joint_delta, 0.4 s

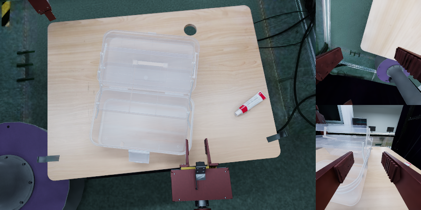R joints 25 50 -17 -63 26 -47 45, 617 -227 137, 40 91 -11, 92 -40 3, 49. L joints 8 66 -62 -113 -47 129 -45, 383 400 147, 1 -1 -100, -2 -100 1, 92. Camera 474 -259 946, 11 23 -97, 90 -44 0

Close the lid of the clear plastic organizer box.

R492455482462445393515501
